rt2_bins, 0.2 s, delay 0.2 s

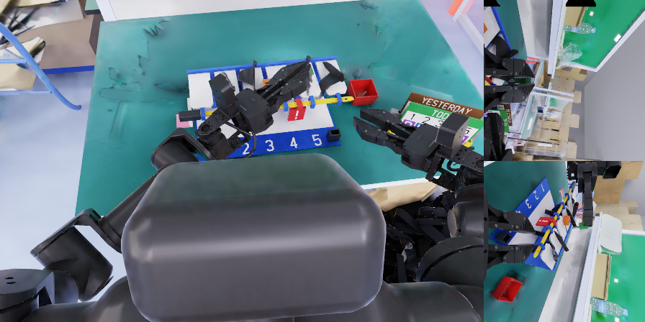R 449 -311 159, 76 59 -27, 64 -76 13, 22. L 514 -168 260, 56 -81 18, -83 -53 19, 12. Camera 5 4 775, 50 -4 -87, -7 -100 0

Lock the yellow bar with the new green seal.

0 128 118 120 131 136 126 199 130 107 116 148 131 128 255
